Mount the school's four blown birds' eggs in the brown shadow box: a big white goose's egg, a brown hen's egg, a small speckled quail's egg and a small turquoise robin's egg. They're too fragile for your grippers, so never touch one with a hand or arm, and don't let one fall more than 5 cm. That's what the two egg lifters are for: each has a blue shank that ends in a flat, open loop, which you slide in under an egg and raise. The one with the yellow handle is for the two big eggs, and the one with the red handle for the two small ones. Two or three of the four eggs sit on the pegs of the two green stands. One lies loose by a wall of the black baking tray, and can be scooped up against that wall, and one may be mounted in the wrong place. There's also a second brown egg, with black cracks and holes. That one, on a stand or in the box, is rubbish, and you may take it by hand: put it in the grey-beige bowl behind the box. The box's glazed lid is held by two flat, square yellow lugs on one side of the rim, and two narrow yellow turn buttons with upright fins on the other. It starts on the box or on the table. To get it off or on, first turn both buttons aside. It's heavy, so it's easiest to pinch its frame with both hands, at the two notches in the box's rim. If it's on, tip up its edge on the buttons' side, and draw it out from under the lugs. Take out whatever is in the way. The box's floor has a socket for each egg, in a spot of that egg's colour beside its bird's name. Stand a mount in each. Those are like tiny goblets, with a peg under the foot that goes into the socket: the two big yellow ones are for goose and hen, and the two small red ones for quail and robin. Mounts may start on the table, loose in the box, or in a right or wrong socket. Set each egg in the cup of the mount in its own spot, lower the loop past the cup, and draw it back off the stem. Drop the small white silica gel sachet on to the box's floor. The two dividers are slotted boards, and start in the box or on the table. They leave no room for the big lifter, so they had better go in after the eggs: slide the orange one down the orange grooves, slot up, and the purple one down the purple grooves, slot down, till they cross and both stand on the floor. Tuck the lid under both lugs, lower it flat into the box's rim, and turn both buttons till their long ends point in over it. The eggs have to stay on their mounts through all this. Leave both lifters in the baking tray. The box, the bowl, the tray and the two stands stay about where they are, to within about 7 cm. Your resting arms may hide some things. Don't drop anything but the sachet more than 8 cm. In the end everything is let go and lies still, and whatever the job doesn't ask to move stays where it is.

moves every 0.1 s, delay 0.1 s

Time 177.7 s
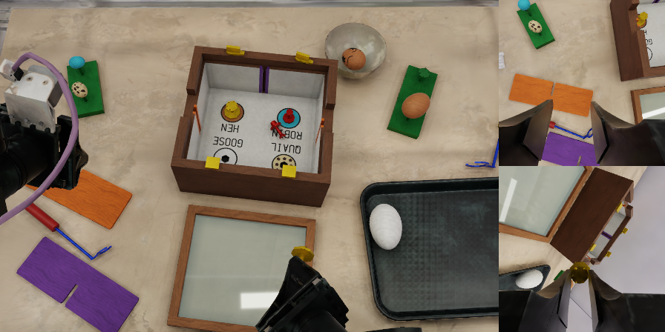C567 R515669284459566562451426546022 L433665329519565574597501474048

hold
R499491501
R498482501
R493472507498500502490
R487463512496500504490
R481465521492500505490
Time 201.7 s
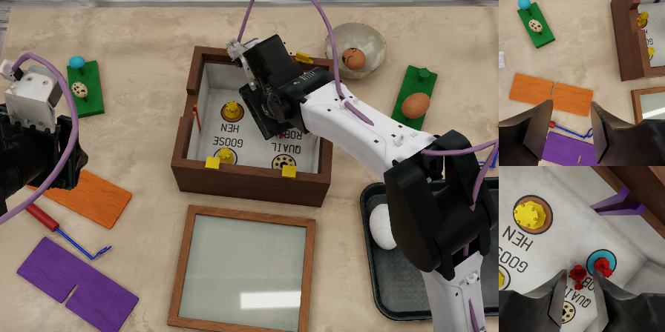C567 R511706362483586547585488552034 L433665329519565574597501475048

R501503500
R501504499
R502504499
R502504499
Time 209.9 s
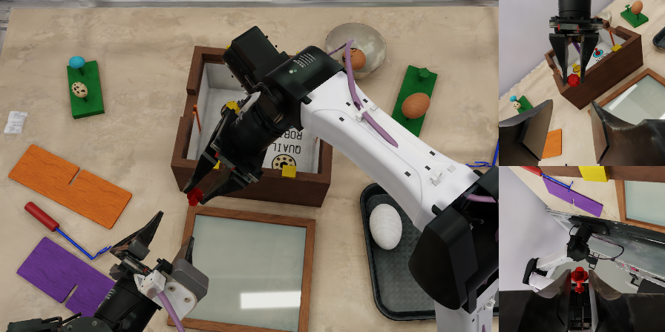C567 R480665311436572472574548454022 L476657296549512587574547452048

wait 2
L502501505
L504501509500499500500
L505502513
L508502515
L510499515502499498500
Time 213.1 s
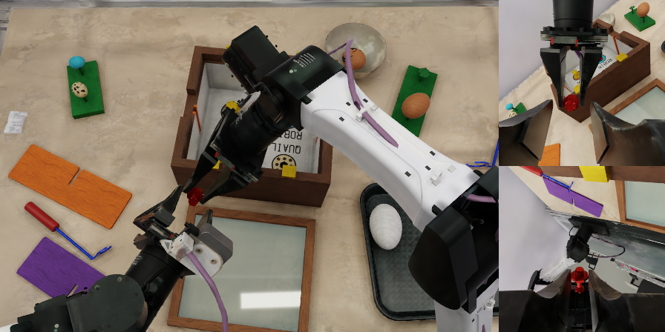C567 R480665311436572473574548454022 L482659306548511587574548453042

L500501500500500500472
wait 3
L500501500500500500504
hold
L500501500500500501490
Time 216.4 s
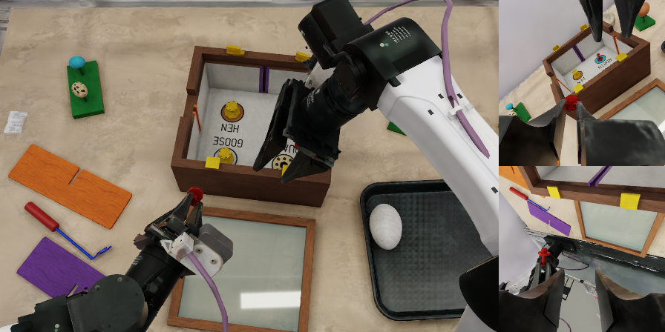C567 R508659318450587496585547476040 L482659306548511587574548453012

R542507510523495490500 L506502506498503502500
R542507510523495490500 L513503513497506503500
R540507510522496490500 L524504522494511504500
R536505511521496491500 L534499527493515504500
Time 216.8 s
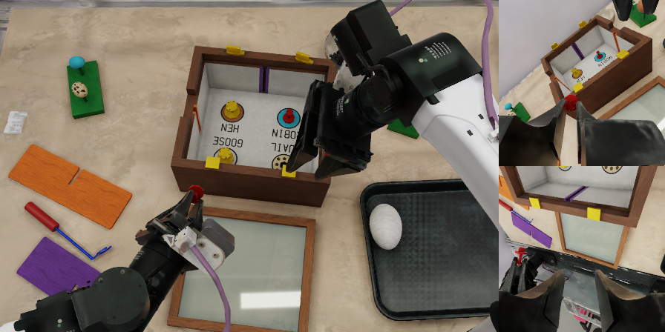C567 R520660319458590510589543488040 L482662309548515587573549451012

R530505511518497492500 L538493524494517502500
R529506511517497492500 L541493522493520502500
R530507510517497492500 L541495522492522503500
R528506509516497493500 L538496521493521503500
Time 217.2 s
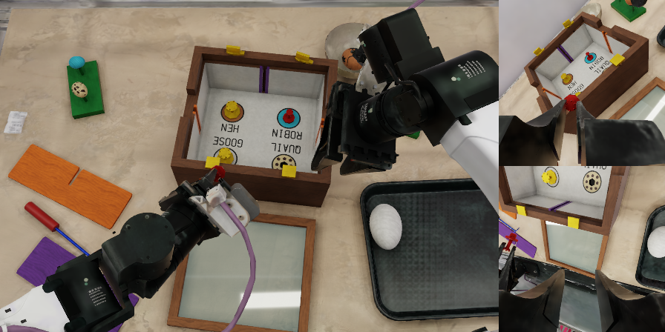C567 R529661321463590522592538497040 L491664319556525579564548440012

R530505510518497492500 L538500521492522504500
R531504512519497492500 L539503519491523505500
R527505511517497493500 L534500515492520504500
R530504512518497492500 L533502516491522505500
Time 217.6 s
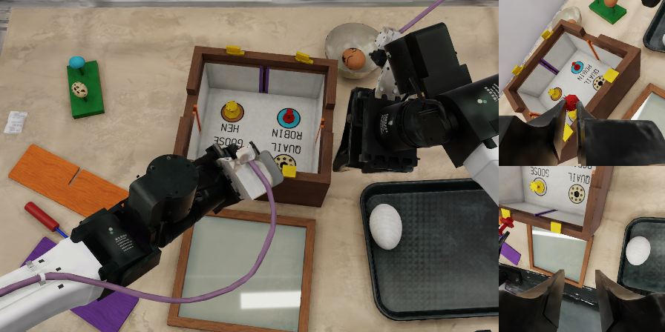C567 R537662322468589533594532505040 L500667328567534566551544426012

R532504513520496492500 L532505515490524506500
R537505513522496491500 L533508518488525507500
R540504513523496490500 L531513516487526508500
R539502515524496490500 L525517508486527508500
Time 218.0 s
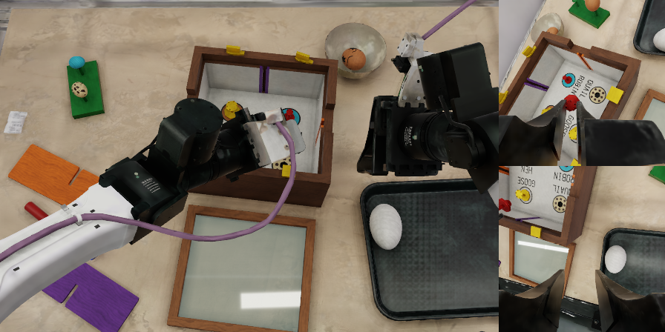C567 R546664323472585545596525512040 L509670337575543550534539415012

R538502516524495489500 L521517503486527508500
R538503517524495489500 L516518499486527508500
R538502517525495489500 L513519496486527508500
R534501517523495490500 L509521491485527509500
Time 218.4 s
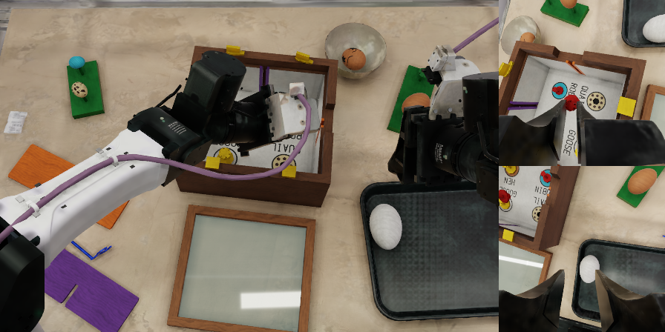C567 R558665324478577559597513519040 L516676343580554528512531406012

R530499516522495490500 L506523488484527509500
R517497515517495493500 L502524485483526509500
R507498512512495496500 L499525482482526509500
R501498510508496499500 L495525479482526509500
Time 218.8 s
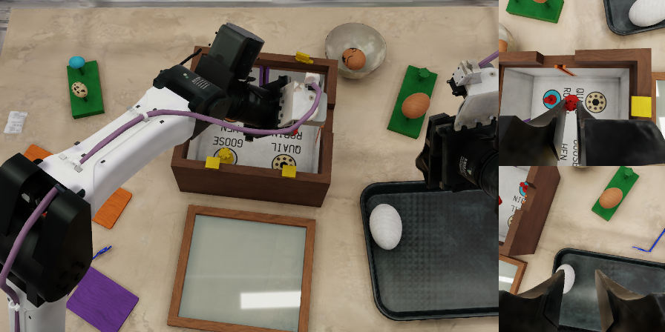C567 R567665327483569570597502522040 L519683346578562505489522403012

R499500507506498500500 L492525476481526509500
R499502505504499500500 L490524473483522507500
R499503504503499500500 L490520472484517505500
R500502503 L489515471486512504500
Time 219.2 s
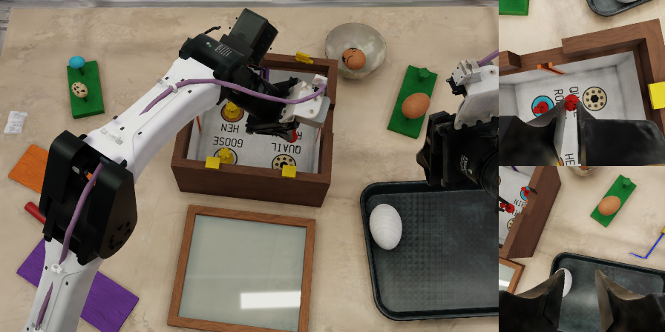C567 R567665328482567572597500525040 L519693347571568483468511406012

R500499503 L494506477489509501500
R500498502 L496501482491506500500
L498500485492504499500
L499500486492502498500
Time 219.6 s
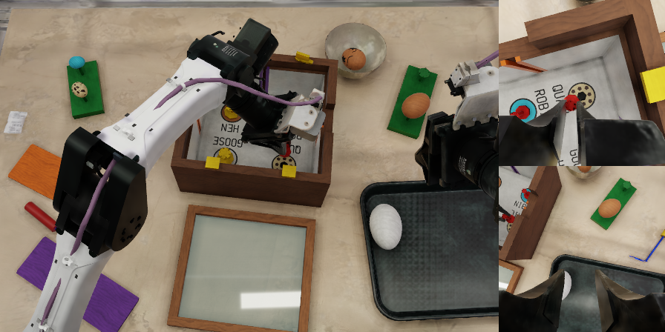C567 R567665329481565574597499526040 L518698344567570475461504408012

L499501487493502498500
R500502499 L499503487493502498500
R500502499 L499504488493501498500
R500502499 L499501488493501498500
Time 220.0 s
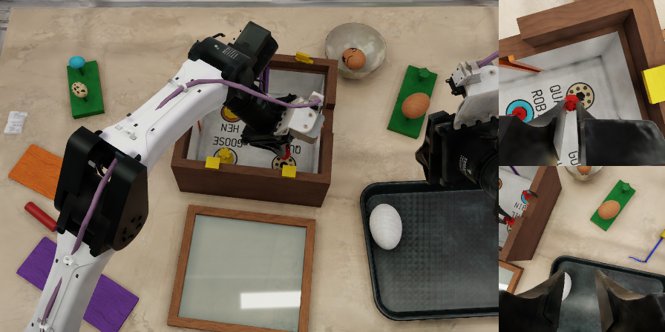C567 R567664329481564574597499526040 L517700343567570474460504408012

R500502499 L500499489493501498500
L500496489493501498500
L500496489493501498500
L500496489493501498500
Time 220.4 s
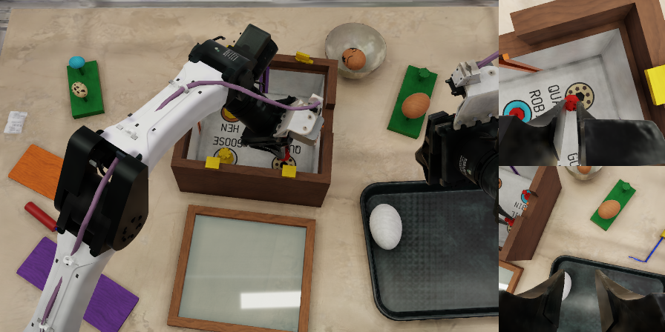C567 R567665329481565574597499526040 L517701343567570474460504409012

L499496490493501499500
L498498491495501500500
L498498494496500500500
L499497498
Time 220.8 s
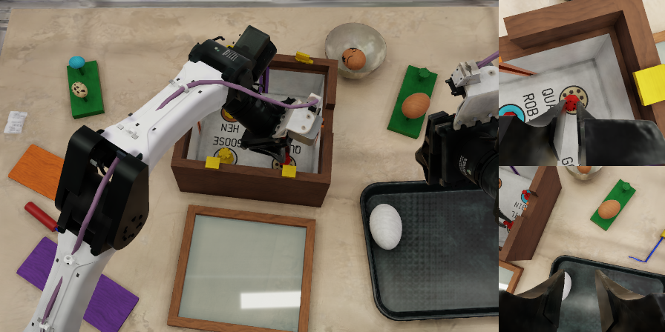C567 R567665329481565574597499526040 L517700341567567470459499409012

L500497500
L500498501
L501498502
L501499502
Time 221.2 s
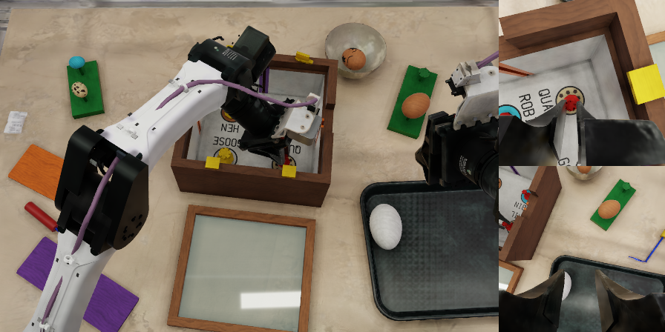C567 R567665329481565574597499526040 L517700340567567468459498409012

L501499502
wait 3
L502502500502501500500
L503504499502502500500
L503504499502502500500
L503504500502502500500
L502504501
L502504501
L501504500
L501505500
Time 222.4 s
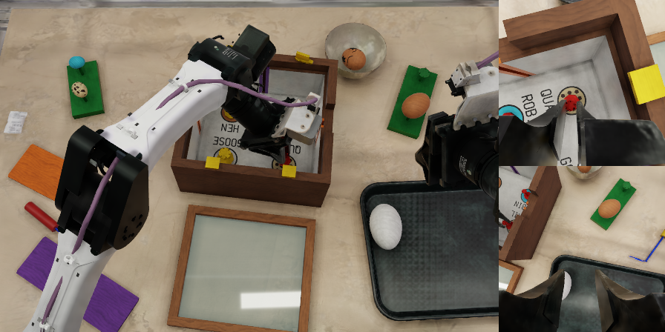C567 R567665329481565574597499526040 L517700341568567469459499409012

L501504500
L500504500
L500503500
L500502500
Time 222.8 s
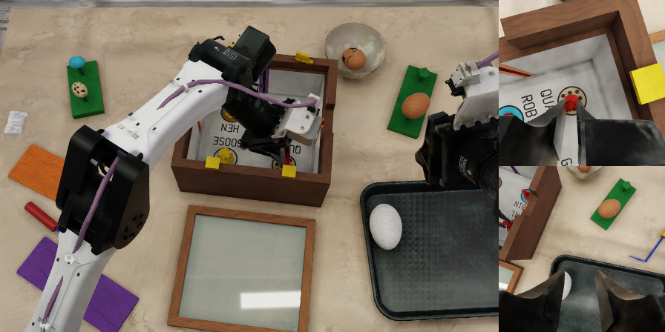C567 R567665329481565574597499526040 L517700341568567469458500409012

L500502500
L500502499
L499502499
L499502499
L499502499
L499502499
L499502499
L499502499
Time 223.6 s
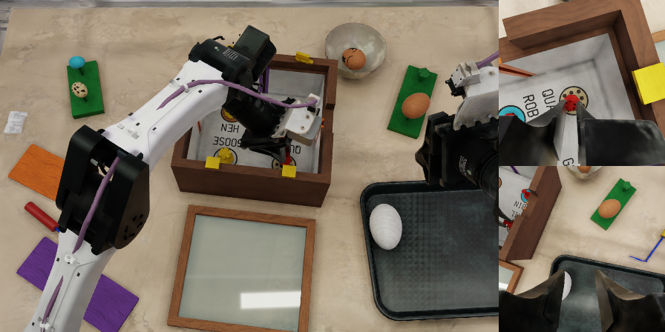C567 R567665329481565574597499526040 L517700341568567469458500409012

L500501499
L500501498
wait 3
L500503499
L500505498499500501500
L500507499
L500507499499500501500
L500508499498500501500
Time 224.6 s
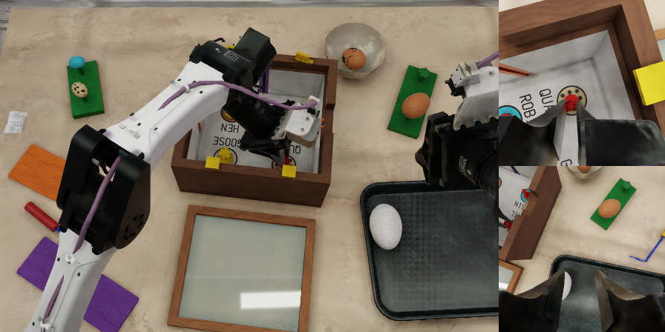C567 R567665329481565574597499526040 L517702341567567468458499409012

L500508499
L499508499498500501500
L499508499
L499506499
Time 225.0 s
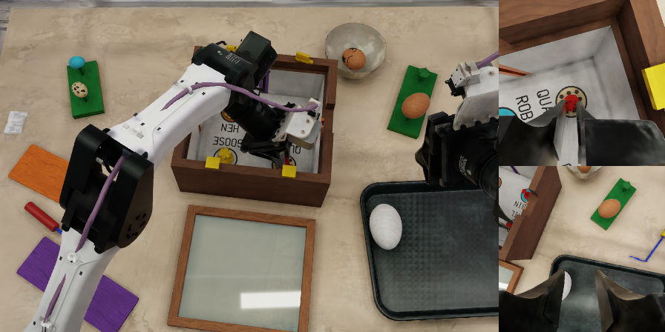C567 R567665329481565574597499526040 L517704341566567468458498409012

L498504499
L498504499
L499504499
L499504499
L498504499
L499504499
L499504499
L499504499
L499504499
L500500500500500500500
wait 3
L500500500500500500514
L500500500500500500514
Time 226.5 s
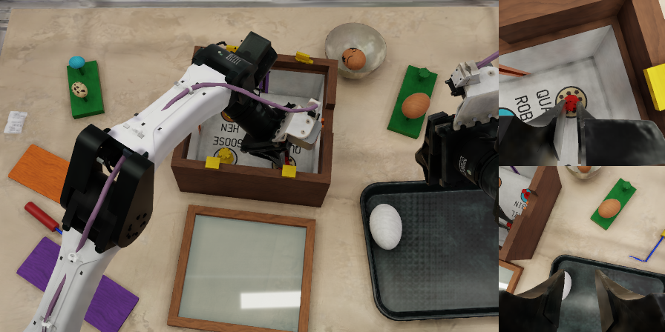C567 R567665329481565574597499526040 L517704340566567468458498409013

L500500500500500500512
L500494501
L501480501
L501471501
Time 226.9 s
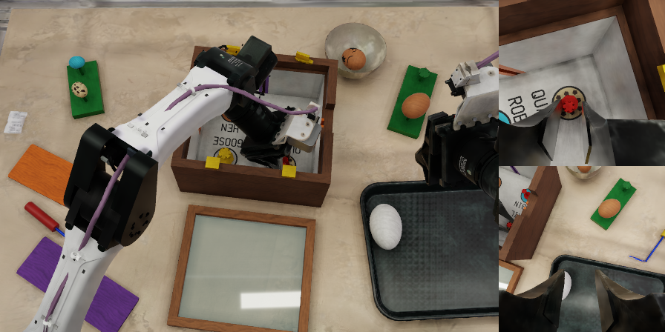C567 R567665329481565574597499526040 L517707340566568466458496409025

L496458504502498499500
L492447506502496499500
L474441509501489501500
L458436511500482503500
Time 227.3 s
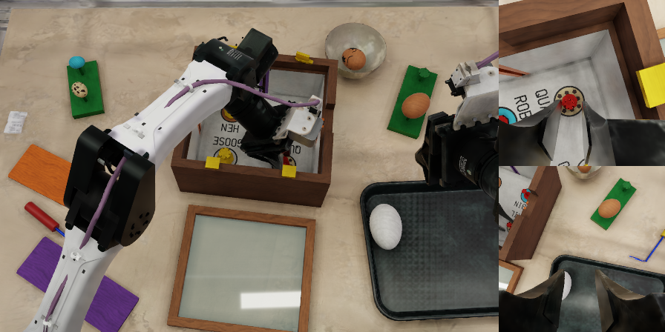C567 R567665329481565574597499526040 L517702340565568466458495409025

L443430514500475505530
L454441514501479503530
L453446513500478504521
L452456510498477505500
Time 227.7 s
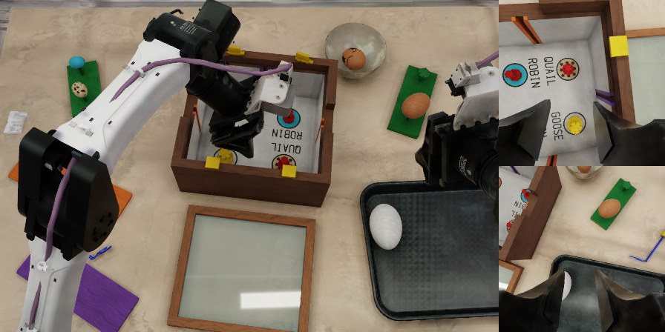C567 R567665329481565574597499526040 L503686344568570478476493403055

L443459508495474507500
L442457508496474507500
L444455511499475506500
L451460507499478505500
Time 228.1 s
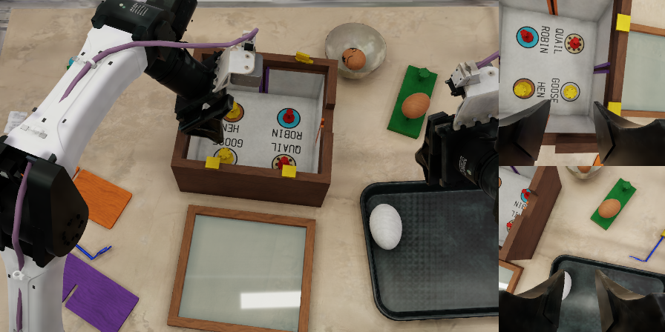C567 R567665329481565574597499526040 L488677347567573490498488401055

L455465505499479505500
L454467506499479505500
L456468507500480505500
L453469508500479505500
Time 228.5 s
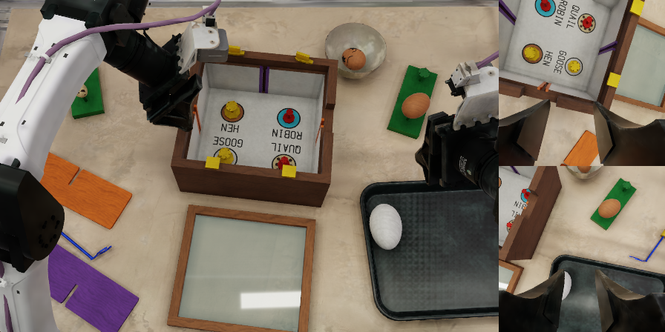C567 R567665329481565574597499526040 L475672349564577499518483403055

L453468509501478505500
L457469507502480505500
L455471508503479505500
L453473508503479505500
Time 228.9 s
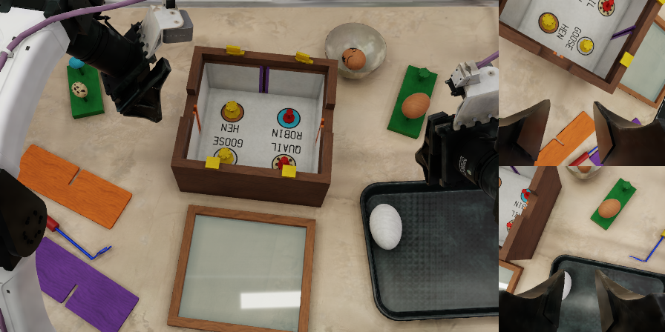C567 R567665329481565574597499526040 L462669352559581506537481409055

L450477509503477506500
L448482510502476506500
L458483508503480505500
L459488508503481505500
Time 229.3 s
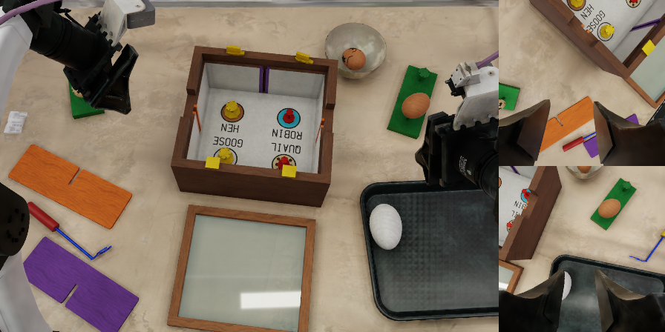C567 R567665329481565574597499526040 L449668354552584515555481419055

L457491508503480506500
L458493509504481506500
L454497511504479506500
L453500513505479507500
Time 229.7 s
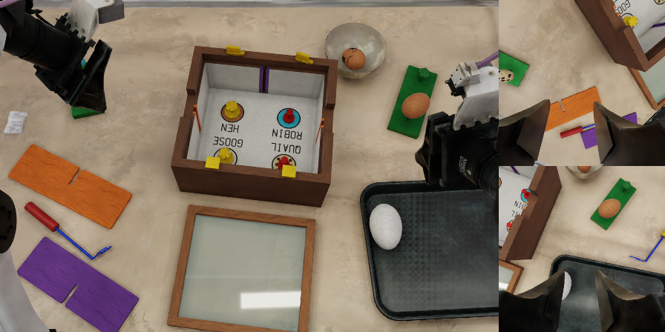C567 R567665329481565574597499526040 L437670355545587520568481430055

L455500514505480507500
L454502515505479507500
L454504516506479507500
L453510515505479507500
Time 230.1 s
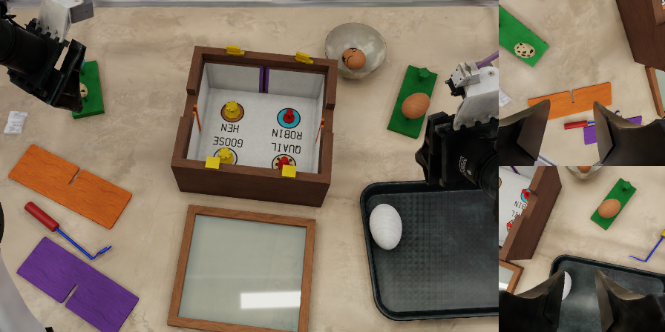C567 R567665329481565574597499526040 L425674357536590524581483443055

L452513516504479507500
L452513518505479508500
L453517519504480508500
L463516515503484506500
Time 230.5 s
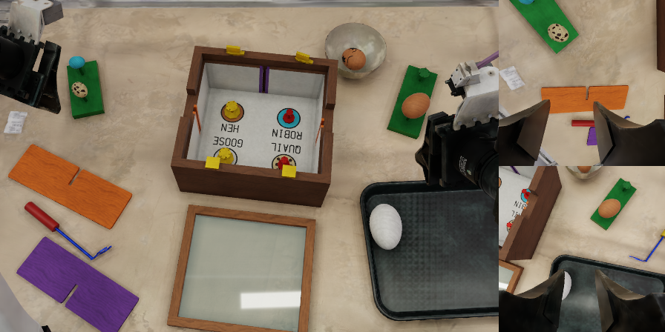C567 R567665329481565574597499526040 L413679358526592530590488459055

L463521515502484506500
L461524514502483506500
L456527515502481507500
L462521514502484506500
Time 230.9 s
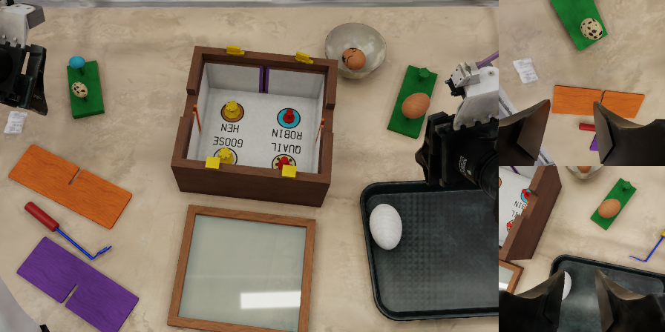C567 R567665329481565574597499526040 L404686360518593531595491471055

L463520514503485506500
L467517514503486506500
L468516514503486506500
L469515512503487505500
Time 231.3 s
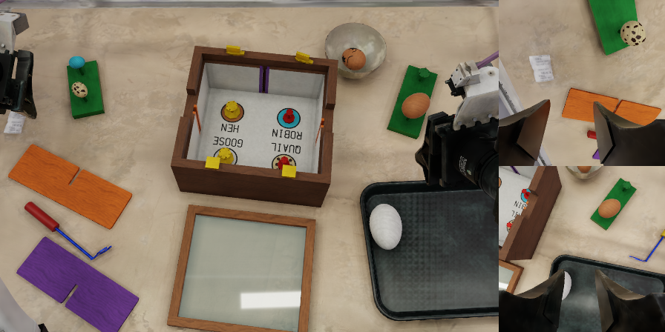C567 R567665329481565574597499526040 L396693362511594531598494483055

L472513511503488505500
L476506511504491505500
L479504511504492505500
L481504510504493504500
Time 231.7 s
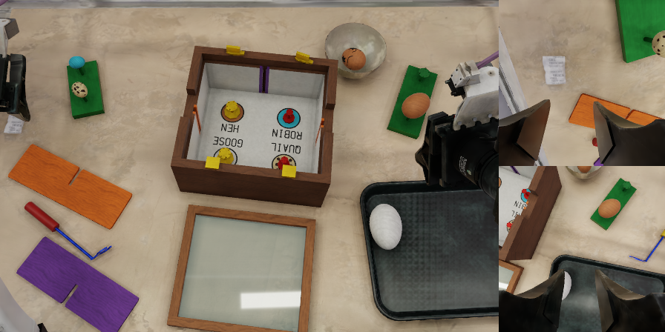C567 R567665329481565574597499526040 L391697363507595530599496490055

L481504510504492504500
L480504510504492504500
L480503510504492504500
L480503509504493504500
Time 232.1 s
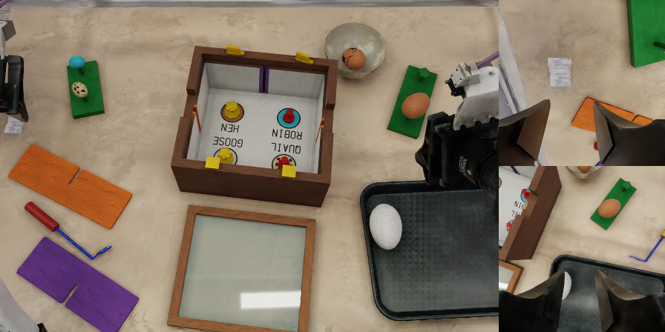C567 R567665329481565574597499526040 L389700363505595530600497494055

L483501509504494504500
L485498509504495504500
L487496509504496503500
L488496509504496503500
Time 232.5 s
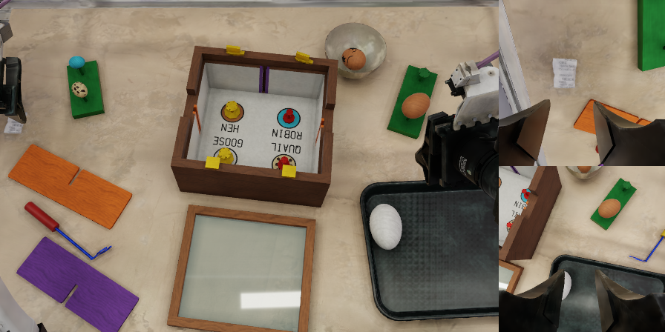C567 R567665329481565574597499526040 L388701363503596529600498496055

L488496509504496503500
L488494509505496503500
L488494509505497503500
L491494508504498503500
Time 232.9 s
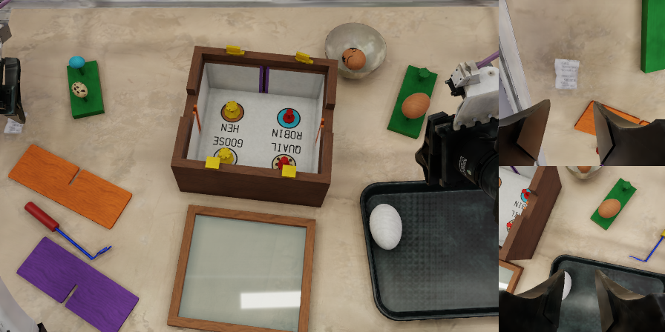C567 R567665329481565574597499526040 L386702364502595530600498498055

L495495506503499502500
L499496504
L501498502
L502499500
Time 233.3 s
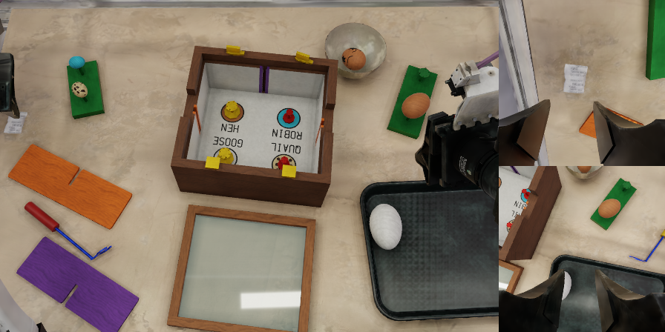C567 R567665329481565574597499526040 L384700365500594533600501500055

L502499500
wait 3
L503506502500502500500
L504513504500505500500
L504513504500505500500
L503518504499505499500
L504522503498506499500
